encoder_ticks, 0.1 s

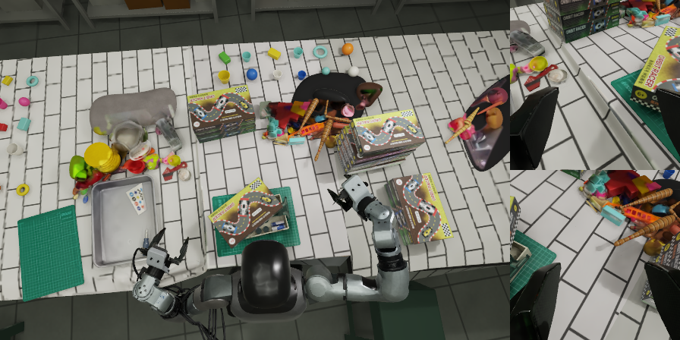R joints -131 -116 83 -13 78 56 44, 285 -225 236, 69 42 -59, 59 -80 13, 61. L joints 10 40 95 -46 -36 76 -83, 153 276 167, 88 -38 -27, -40 -92 -3, 73. Camera 73 41 1074, 30 -2 -95, -3 -100 1
556,725,2987,1899,2939,2686,2545,61,2158,2506,3132,1525,1641,2908,1103,73

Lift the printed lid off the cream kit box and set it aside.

636,846,3108,1881,2912,2400,2479,43,2211,2458,3057,1528,1612,2717,1103,58
